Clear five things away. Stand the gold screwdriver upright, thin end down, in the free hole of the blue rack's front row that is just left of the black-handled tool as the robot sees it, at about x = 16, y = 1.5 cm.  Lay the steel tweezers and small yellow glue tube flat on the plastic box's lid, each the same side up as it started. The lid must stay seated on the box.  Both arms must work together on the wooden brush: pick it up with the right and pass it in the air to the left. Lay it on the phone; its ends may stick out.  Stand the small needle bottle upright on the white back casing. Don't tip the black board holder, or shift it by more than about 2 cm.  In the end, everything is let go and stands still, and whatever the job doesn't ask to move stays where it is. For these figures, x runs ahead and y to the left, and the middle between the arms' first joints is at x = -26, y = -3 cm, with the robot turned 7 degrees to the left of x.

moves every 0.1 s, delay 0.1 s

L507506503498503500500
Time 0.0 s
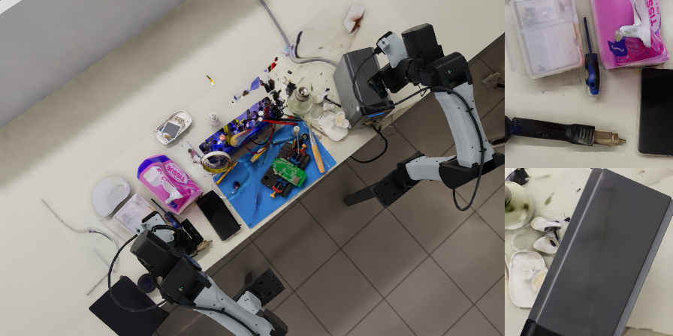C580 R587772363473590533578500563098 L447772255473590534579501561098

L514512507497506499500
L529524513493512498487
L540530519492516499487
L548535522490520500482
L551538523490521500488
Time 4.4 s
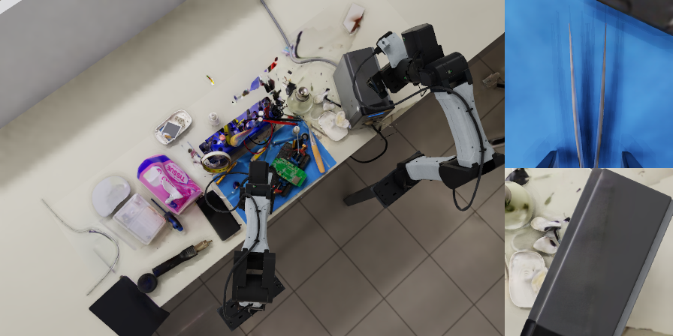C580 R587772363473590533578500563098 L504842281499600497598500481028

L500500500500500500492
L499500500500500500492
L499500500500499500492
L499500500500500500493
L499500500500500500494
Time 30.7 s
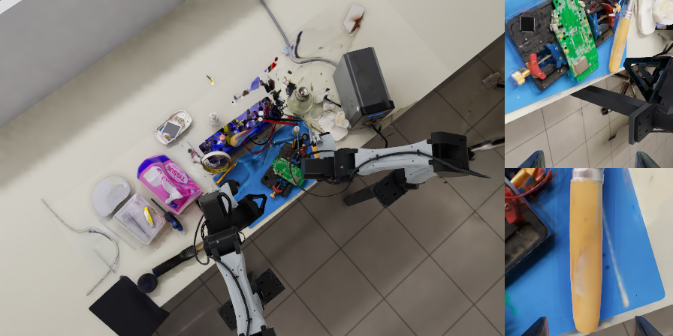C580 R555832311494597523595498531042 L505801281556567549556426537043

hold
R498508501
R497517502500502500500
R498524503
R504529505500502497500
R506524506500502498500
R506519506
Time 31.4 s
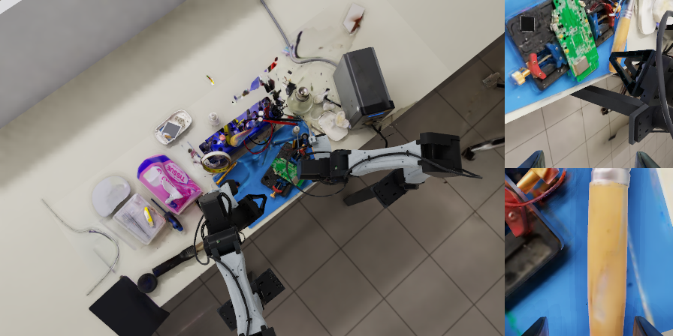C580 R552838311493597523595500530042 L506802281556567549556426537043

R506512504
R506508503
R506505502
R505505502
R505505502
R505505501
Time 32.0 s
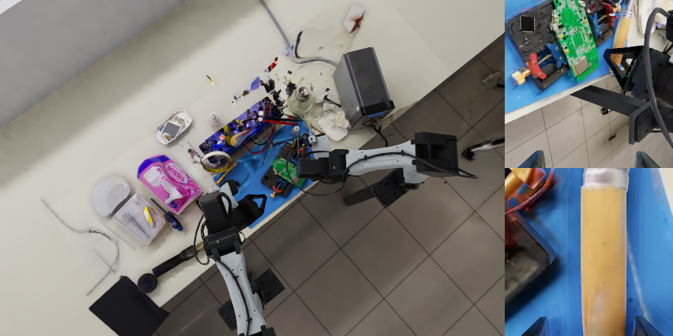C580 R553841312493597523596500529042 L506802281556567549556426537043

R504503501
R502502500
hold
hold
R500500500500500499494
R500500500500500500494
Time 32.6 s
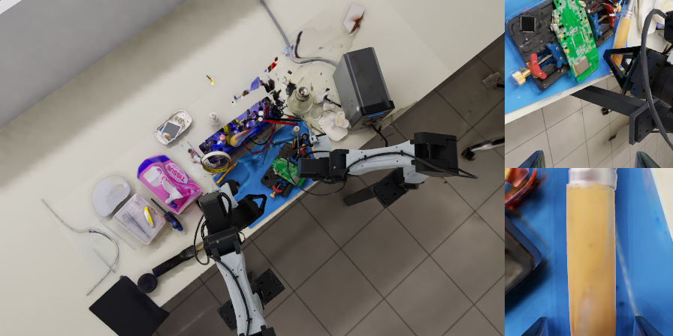C580 R554842312495597523596498529040 L505802281556567549556426537043

R500499500500500500488
R500499500500500500488
R500499500500500500488
R500499500500500500488
R500499500500500500488
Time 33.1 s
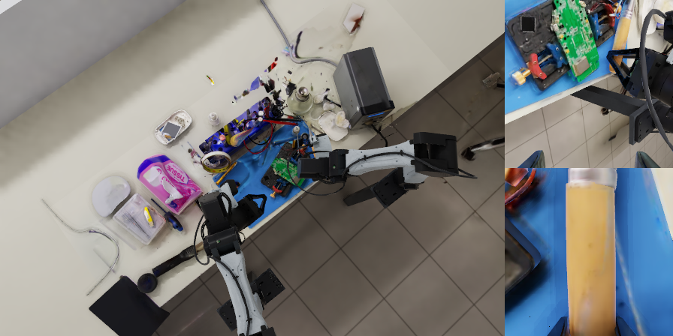C580 R554843312495597523596498529020 L505802281556567549556426537043

R500499500500500500490
R500499500500500500491
R499499500500500500494
R499499500500500500504
R499490500
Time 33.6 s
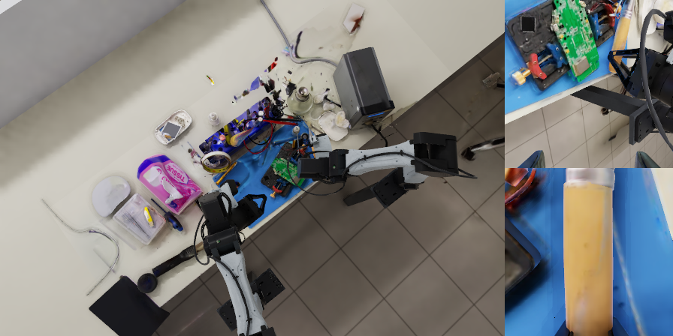C580 R554843312495597523596498529016 L505802281556567549556426537043

R498481500
R496469500
R489460500500500505500
R488463500500500507500
R488471500500500507500
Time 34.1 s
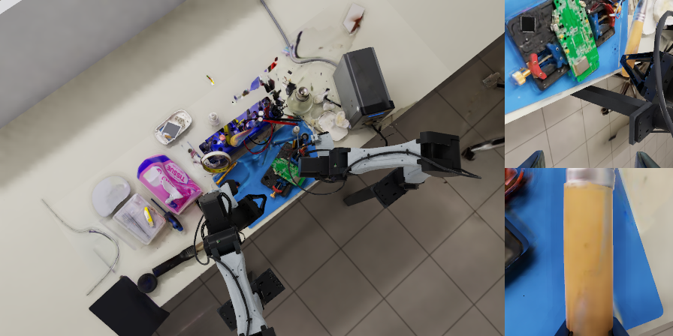C580 R556836312499597523595494529016 L505802281556567549556426537043

R492481500500500505500
R493487500500500504500
R493489500500500504500
R494489500500500504500
R494489500500500504500
R494489500500500504500
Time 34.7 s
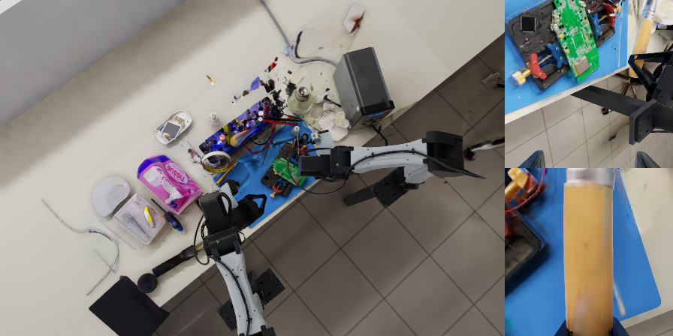C580 R555832312498597523596495529016 L505802281556567549556426537043

R494491500500500504500
R497495500
R499498500
hold
hold
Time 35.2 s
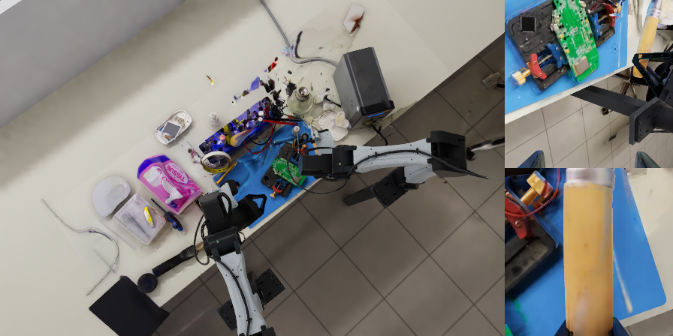C580 R554830312495597523596498529016 L505802281556567549556426537043

R503496492499499503500 L501503505
R508492484498498505500 L503506509
R515486469495497510500 L504510513
R523487455492496512500 L505514513497500499500
R509492451489495517500 L506518514496499499500
R491496454486495520500 L507519514496499499500
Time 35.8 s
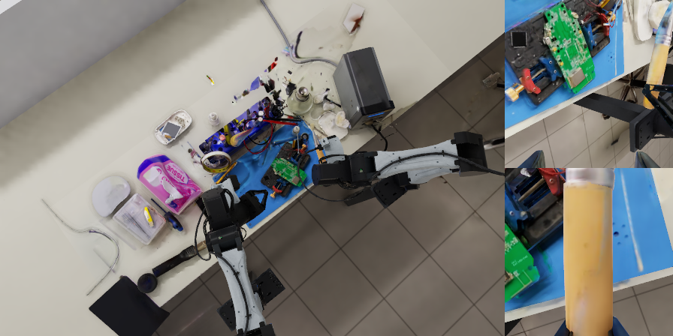C580 R555822304477595519593515535016 L507803285555566551558426534043

R468504461485494522500 L509520513495499498500
R457509465484492523500 L510521513495498498500
R454514471485491520500 L512523513495498498500
R459519474487489516500 L513524513495498499500
R468524478490489510500 L512523511494498499500
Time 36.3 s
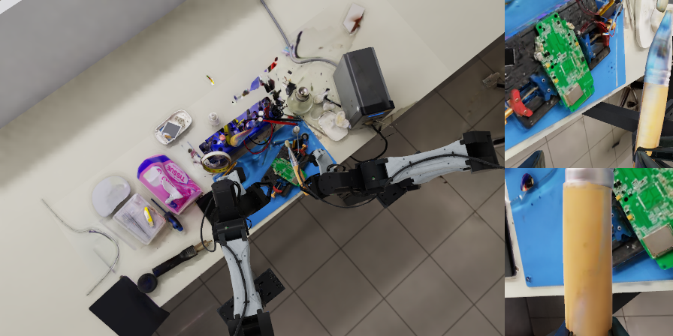C580 R534815290435576499571561534016 L511809291556566551558426532043

R476526483492490507500 L510521508494497499500
R485525487494492503500 L505515505495497499500
R493524489496493500500 L502511502496498499500
R501523492498494497500 L500508502497498499500
R505521494499495496500 L500508502497499499500
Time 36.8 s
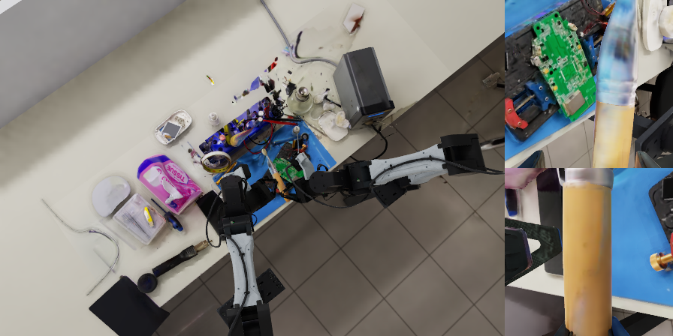C580 R522816286424564488557575533016 L514813294555567550558426534043

R507521496499496495500 L500508501497499499500
R507520496499497495500 L500507501497499499500
R507520496499498495500 L501505501
R507520496500498495500 L500503501
R505517496500498496500
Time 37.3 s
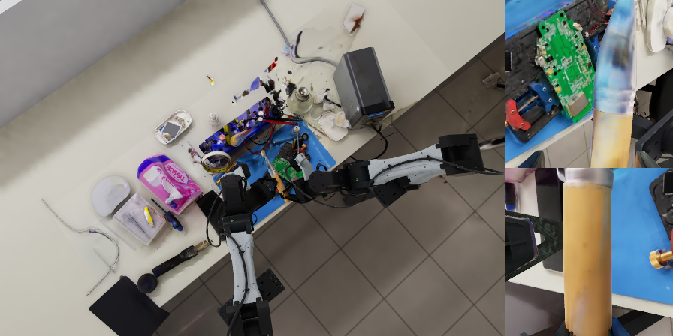C580 R522818285425565487558574534016 L514814294556567549557426537043

R503509497
R501503497
R501501498
hold
hold
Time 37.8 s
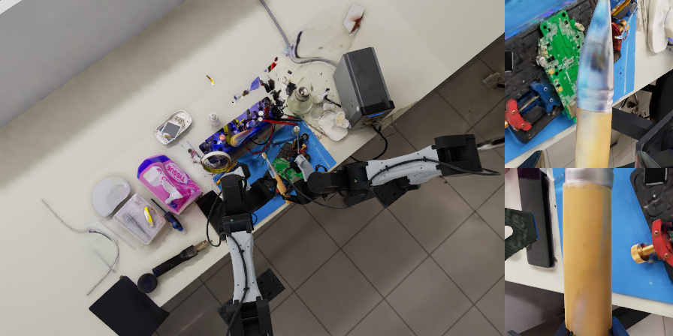C580 R523821285427566485559573535016 L514815294556567549557426537043

L504505505
L508510510
L512516512
L513519512
L509515509497499500500
L506511506497498500500
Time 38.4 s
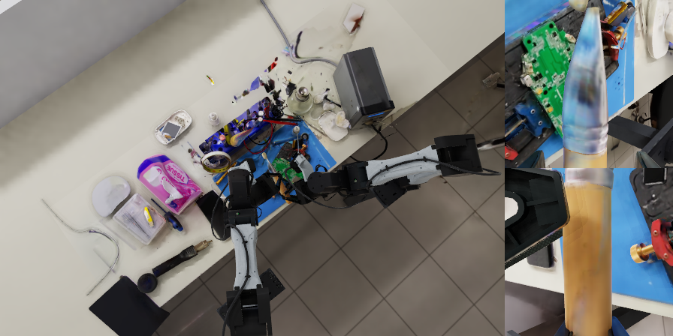C580 R523821285427566485559573535016 L518819299556567549557426535043

L502505505
L501502504
L500501502
hold
L500499501500500500494
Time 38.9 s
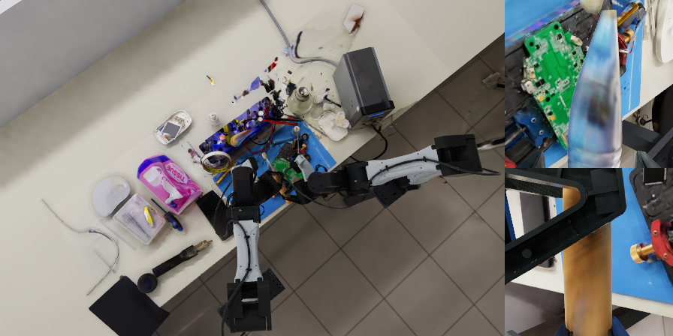C580 R524821285427566485559573535016 L519822300555568548557427537043

L500499501500500500494
L500499501501500500488
L500499501501500500488
L500499501500500500488
L500500500500500500488
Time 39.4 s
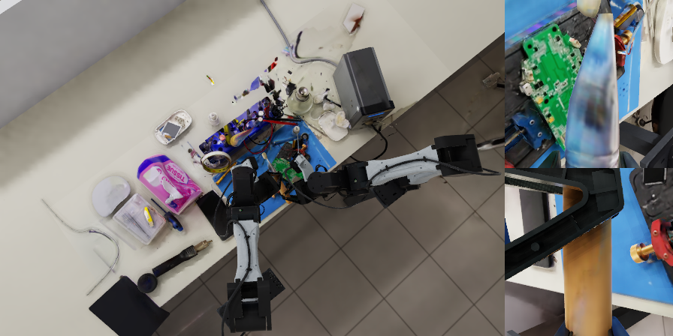C580 R524821285427566485559573535016 L519821301555568549557427537026

L500500500500500500488
L499500500500500500489
L499500500500500500494
L500500500500500500494
L500500500500500500494
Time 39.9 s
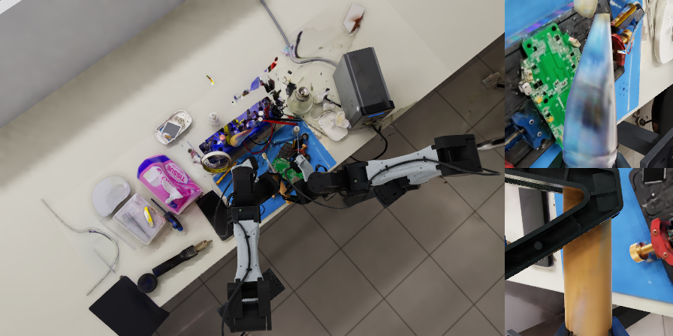C580 R524821285427567485559573535016 L519821301555568549557427537020

L500499500500500500504
L500500500
hold
R499499500500500500527
R499499500500500500527
R499499500500500500515
hold
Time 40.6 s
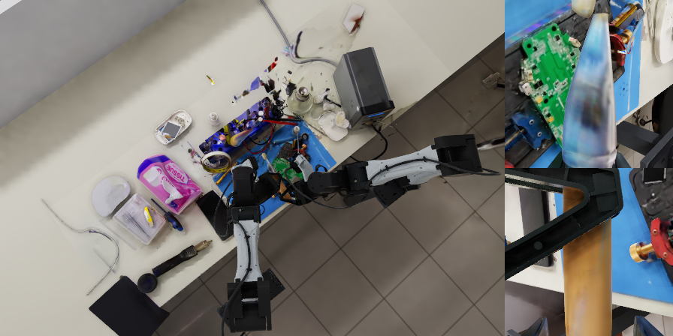C580 R524821285427567485559573535042 L519821301555568549557427537020

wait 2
R507493501
R514486503
R523476508502501500500
R527469512504502500500
R523476522511505497500 L492498494
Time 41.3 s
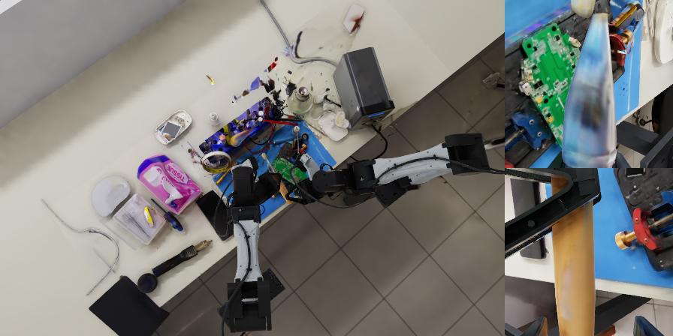C580 R530819286430570486562570536042 L519821301555568549557427537020

R515482531518509494500 L484497488
R506486541527513492500 L475497481499501504500
R503488549532515490500 L468493477499503509500
R501492555536517488500 L464493476497506518500
R503496555538517486500 L459493481496507527500
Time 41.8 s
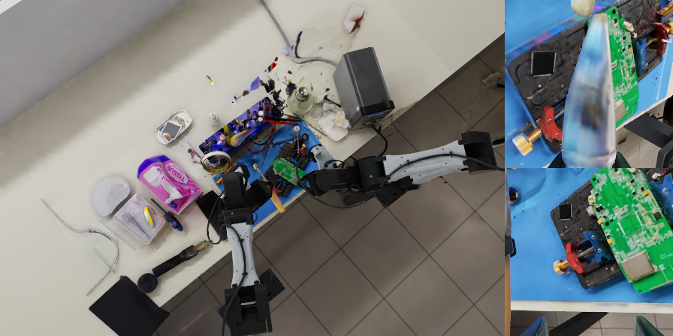C580 R538817298444582512577547543042 L512825292552575540559434547020

R503495554538516487500 L451493487496509535500
R503493552538516488500 L445494488495509539500
R502493550534514490500 L437497483493509540500
R500495548531512492500 L431499479492508539500
R497499543523509495500 L430502476492507534500
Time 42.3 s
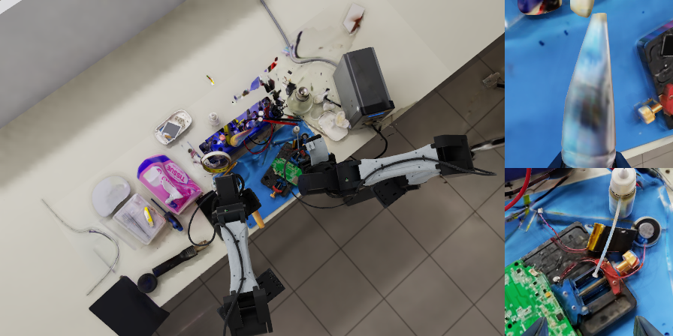C580 R540821315469578554591508541042 L496827281523595521581469549020

R495504540517507497500 L433502475493506529500
R494503531511504500500 L450512481496506521500
R499505523508502499500 L466523485496505515500
R504504515506501497500 L482528489497505509500
R507505510505501496500 L489527492497503506500
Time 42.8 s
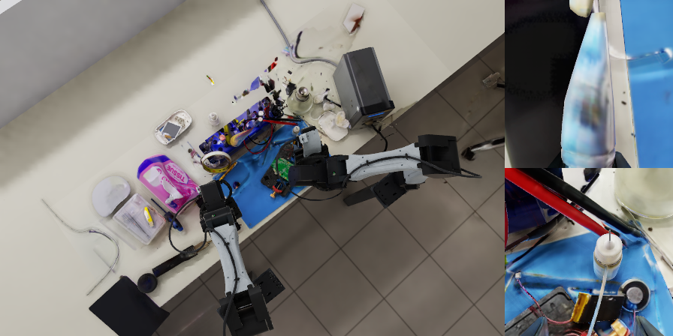C580 R537823326473570566593502537042 L477833275497599514588496547020

R507503508504502497500 L493522492498502503500
R506502508504502498500 L495516493498502502500
R506502507504502498500 L496509495
R506502507504502498500 L496507496
R505502506503502499500 L496505496
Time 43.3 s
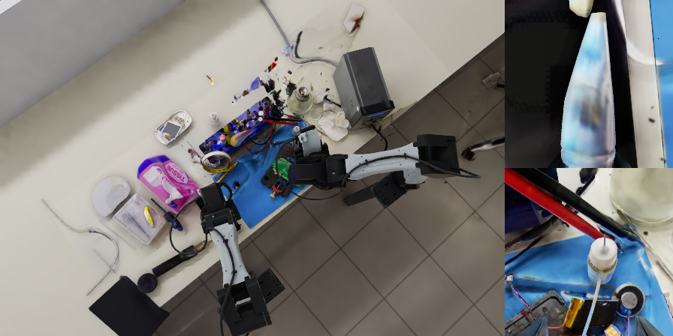C580 R537823327474570567593499537042 L476839274495599513589498545020

R503501504 L496504496
R502500502 L496503496
L496503496
L496503496499500502514
L496503496499500502512
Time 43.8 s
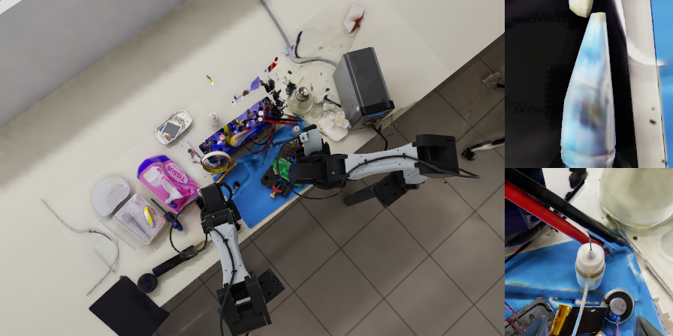C580 R538824328476568569593497536042 L476840274495599513590498545022

L496502497499500501507
L497501499
hold
hold
hold
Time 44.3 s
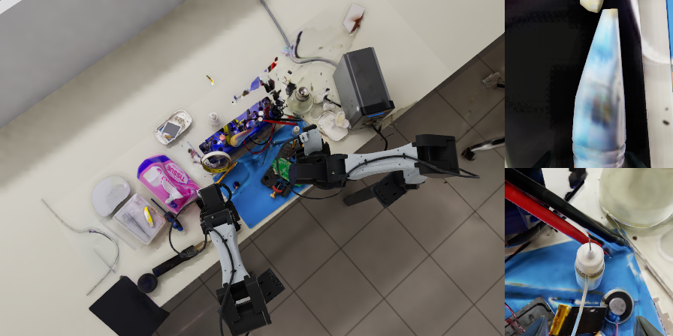C580 R538824328476568569593497536042 L475840273494599512590500544032

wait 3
R497505506 L501490499
R494511513 L501481498
R495519519 L501470502504504502500
R496525521499498495500 L498457513510508505500
R496526518499497494500 L496459523518518508500
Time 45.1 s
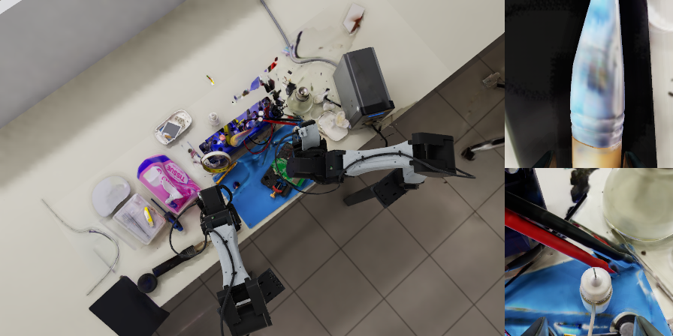C580 R536826334474566570594502533042 L476838270495599509590501543032

R495524516498497494500 L497467526522526510500
R496520511498496495500 L500478525523532512500
R497517508498496496500 L505487517521535512500
R498512503498496496500 L507492517520536511500
R499509500498497496500 L508492518520537511500
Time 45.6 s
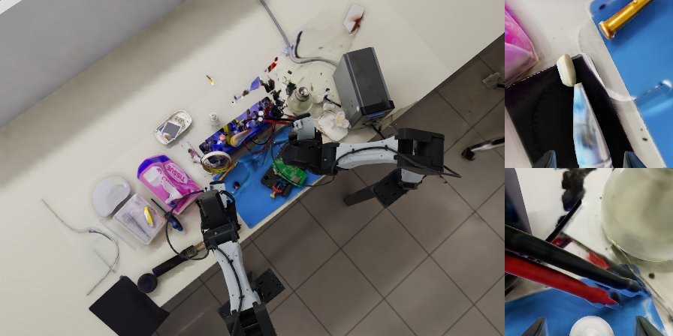C580 R534833340475567570594500533042 L473829280487590541599507515032

R499506498498497497500 L510495519517535510500
R499505498498498498500 L512497518515532508500
R499504498498498498500 L512503520512525505500
R499504498498498498500 L512513521507519503500
R499504499 L512517515503512500500
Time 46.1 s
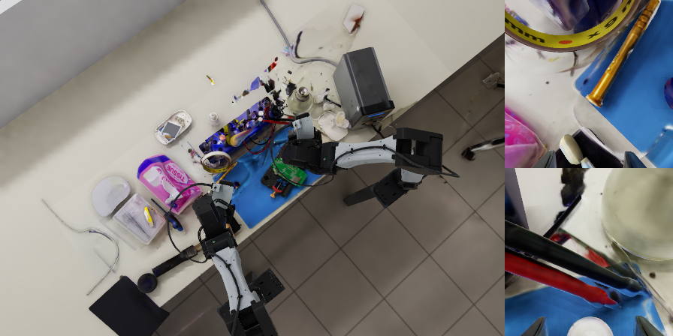C580 R534834340475568569594499534042 L472829289494577564596522483032

R499502499 L511514511501508498500
L510505506501505498500
L510501505501504498500
L509497504502504498500
L509497504501504498500
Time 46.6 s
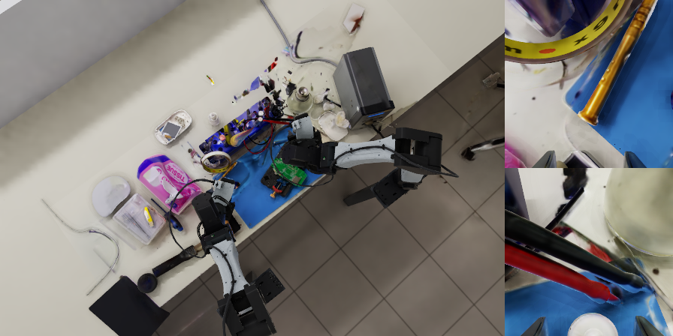C580 R534835340475569568593498536042 L472834292496577564595523479032

L509498503501504498500
L509497504501504498500
L508497503501503498500
L506498503
R499498500 L503498502
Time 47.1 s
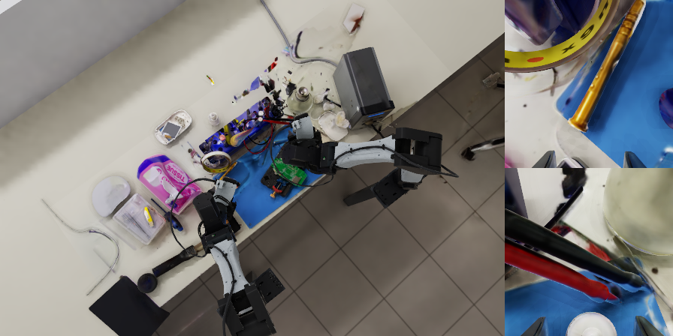C580 R534835340476569568593498536042 L474834292499576565595522476032

R499498500 L501498501
R499498500 L499498501
R498498500 L499498501
R498498501 L499498501
R499499500 L499498501
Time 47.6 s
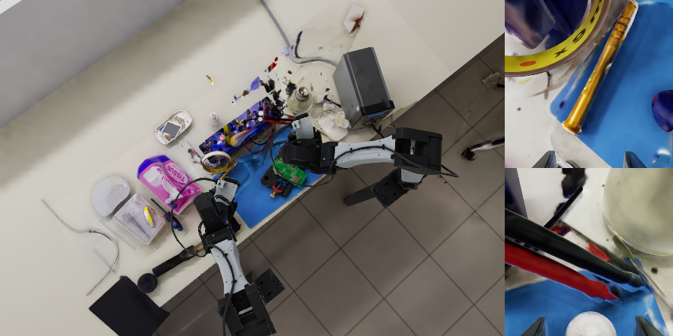C580 R534835340476569568593498536042 L475834292500576565595521476032

R499499500 L499498501
L499498501
L499498501
L499498502
L499498501
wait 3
R500500500501500500495
R500500500501500500495
